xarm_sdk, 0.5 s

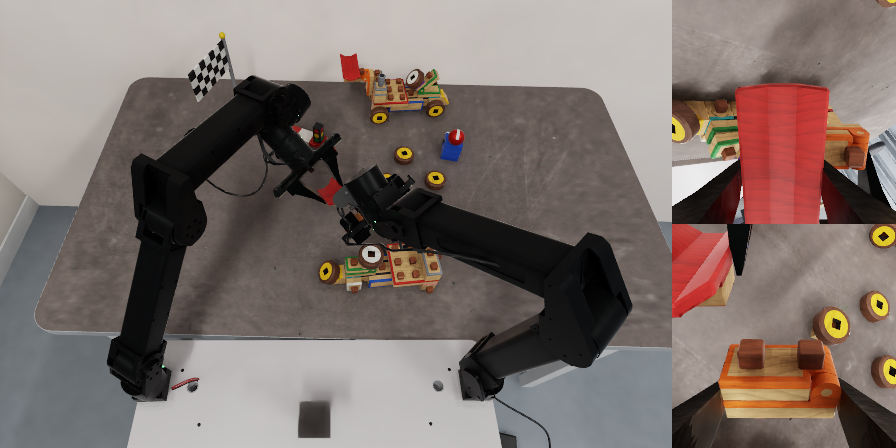R 324 -114 139, 66 6 -75, 53 -75 40, 63. L 348 -29 156, -29 -62 -73, 55 -73 40, 43. Camera -142 -32 836, 52 -1 -86, 0 -100 1
right.set_servo_cartesian([324.1, -114.0, 139.3, 151.9, -31.4, 50.7])
right.set_gripper_position(613)
left.set_servo_cartesian([348.2, -29.2, 156.4, 151.0, 33.8, 19.8])
left.set_gripper_position(421)

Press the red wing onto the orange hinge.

right.set_servo_cartesian([333.6, -96.9, 125.5, 149.4, -33.3, 53.1])
right.set_gripper_position(214)
left.set_servo_cartesian([352.2, -35.4, 152.3, 148.3, 34.0, 17.2])
left.set_gripper_position(0)
